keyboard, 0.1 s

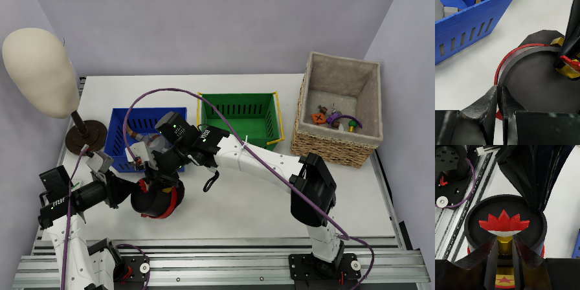R -186 748 338, -79 53 -32, -36 2 93, 15. L -245 787 359, 69 33 65, 73 -28 -63, 5. Camera 941, 0 85 53, 100 0 0

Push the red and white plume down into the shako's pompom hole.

R> x15 L> x5
